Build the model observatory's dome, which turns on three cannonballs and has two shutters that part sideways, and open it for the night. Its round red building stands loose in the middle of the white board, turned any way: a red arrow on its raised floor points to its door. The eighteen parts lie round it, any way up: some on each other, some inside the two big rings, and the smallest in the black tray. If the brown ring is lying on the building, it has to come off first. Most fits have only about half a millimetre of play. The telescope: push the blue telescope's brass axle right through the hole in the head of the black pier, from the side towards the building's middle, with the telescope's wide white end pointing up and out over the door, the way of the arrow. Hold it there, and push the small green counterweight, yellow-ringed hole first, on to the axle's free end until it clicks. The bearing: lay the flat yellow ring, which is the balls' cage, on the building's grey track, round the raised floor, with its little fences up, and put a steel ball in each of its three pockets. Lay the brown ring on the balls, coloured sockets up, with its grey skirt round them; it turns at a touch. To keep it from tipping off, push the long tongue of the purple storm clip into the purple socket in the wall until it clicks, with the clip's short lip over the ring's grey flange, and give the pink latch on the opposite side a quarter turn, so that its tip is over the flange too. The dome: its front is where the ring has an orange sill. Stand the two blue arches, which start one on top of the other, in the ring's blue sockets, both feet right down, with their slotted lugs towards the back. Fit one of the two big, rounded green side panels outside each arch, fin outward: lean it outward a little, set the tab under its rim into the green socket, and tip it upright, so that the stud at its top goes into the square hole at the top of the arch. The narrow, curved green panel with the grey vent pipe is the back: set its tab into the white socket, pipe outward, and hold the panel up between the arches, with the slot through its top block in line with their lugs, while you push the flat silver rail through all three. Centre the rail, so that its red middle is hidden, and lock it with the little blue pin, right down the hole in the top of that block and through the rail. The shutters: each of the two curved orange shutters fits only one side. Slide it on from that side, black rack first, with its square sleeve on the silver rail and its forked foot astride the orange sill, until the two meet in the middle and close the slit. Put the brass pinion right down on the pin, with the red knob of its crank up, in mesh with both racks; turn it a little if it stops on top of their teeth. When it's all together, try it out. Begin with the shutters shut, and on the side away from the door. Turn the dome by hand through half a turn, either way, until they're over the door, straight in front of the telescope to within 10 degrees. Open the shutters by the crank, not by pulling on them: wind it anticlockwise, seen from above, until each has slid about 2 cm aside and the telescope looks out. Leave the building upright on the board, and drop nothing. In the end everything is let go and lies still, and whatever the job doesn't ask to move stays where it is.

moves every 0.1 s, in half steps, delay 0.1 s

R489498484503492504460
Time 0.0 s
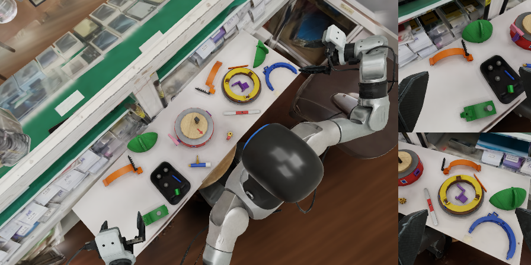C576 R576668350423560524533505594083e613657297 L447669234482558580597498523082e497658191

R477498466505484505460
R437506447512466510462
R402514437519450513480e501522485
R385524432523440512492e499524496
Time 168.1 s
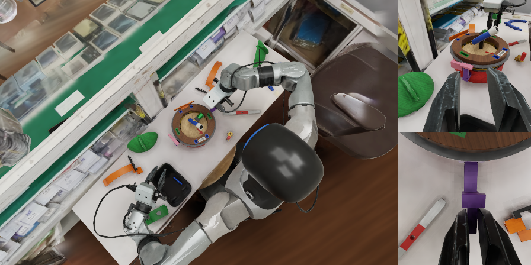C576 R515719331482597482431500573008e566663332 L468692269536517592593499464022e476653210

R497500496
R497498496
R497498494
R497500496
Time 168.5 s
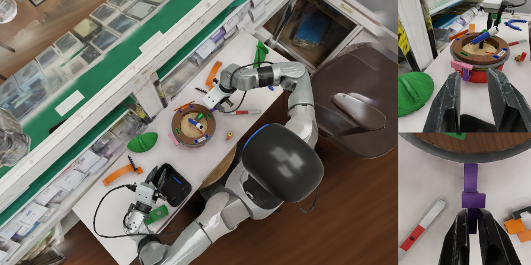C576 R515719331482597482431500573008e566663332 L468692269536517592593499464022e476653210

hold
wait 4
R498502500
hold
R496500501
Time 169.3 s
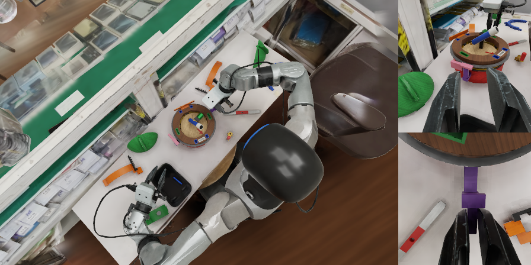C576 R514719330482597482431500572008e566663332 L468692269536517592593499464022e476653210

R498500498
R497502496
R498500498
R498500498
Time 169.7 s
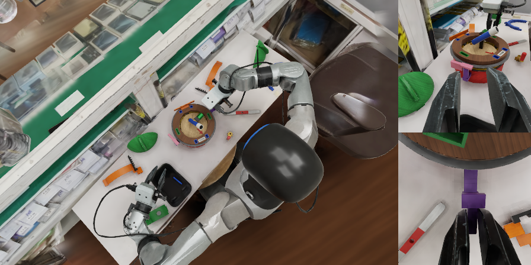C576 R514719330482597482431500572008e565663332 L468692269536517592593499464022e476653210

R493500495
R490500490
R486500489
R485500487
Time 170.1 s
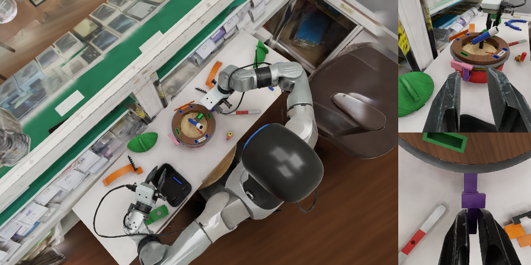C576 R514719330483597482432501573008e564663332 L468692269536517592593499464022e476653210

R484500489
R481502487501496504493
R479502484499494506493
R490502492
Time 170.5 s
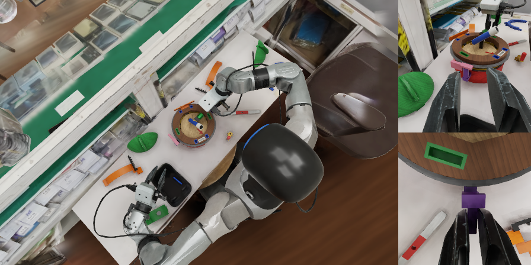C576 R512719328482597482431501572008e563664332 L468692269536517592593499464022e476653210

R490502492
R488500490
R490502492
R490502492
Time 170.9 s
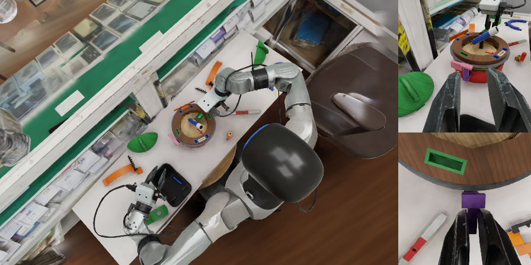C576 R511719327483597482431501573008e562664332 L468692269536517592593499464022e476653210

R491502494
R493502493
R493502493
R493502493
R493502493
R493502493
R493502493
R493502493
R493502493
R493502493
R493502493
R493502495500498500493
R493502495
R493502495500500498493
R493502497
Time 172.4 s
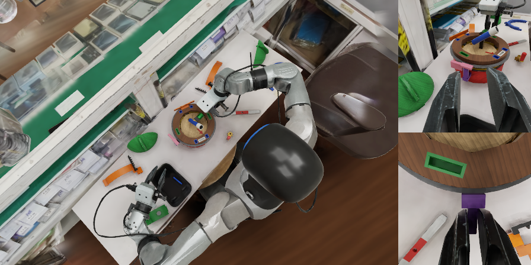C576 R511719327484597482431502573007e561664332 L468692269536517592593499464022e476653210

R495502497504500501493
R495504495507498503493
R495504497507496503493
R498502498505494503493
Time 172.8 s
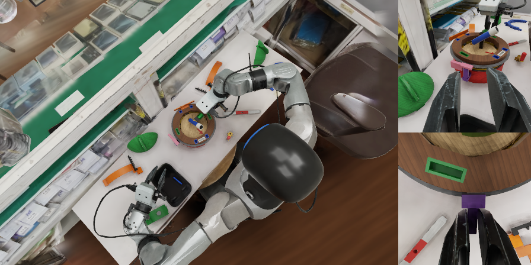C576 R510719326484597483432501573007e560664332 L468692269536517592593499464022e476653210

R500502498503494504493
R500502498501494504493
R500502498496496503493
R498502498494498501493
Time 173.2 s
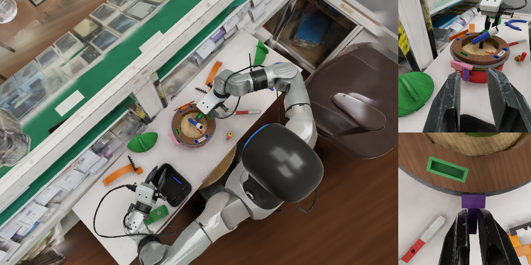C576 R510719326483597484430499571007e561664332 L468692269536517592593499464022e476653210

R498502498492500500493
R498502498491504498493
R498502498498502498493
R499502496502502500493
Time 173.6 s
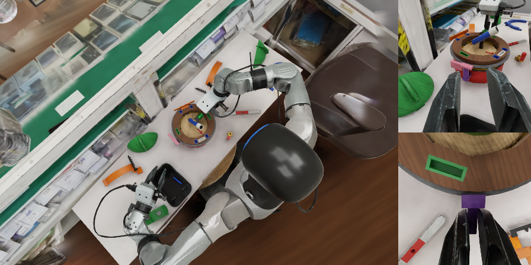C576 R510719327483597481430502571007e561664332 L468692269536517592593499464022e476653210

R499502496
hold
hold
hold
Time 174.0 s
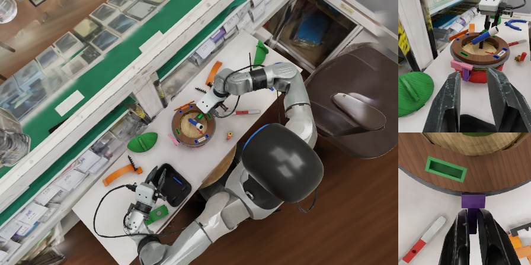C576 R510719327483597482431501572007e561664332 L468692269536517592593499464022e476653210

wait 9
R500502498500500500514
R500500500500500500509
R502500500500500500505
R506498501
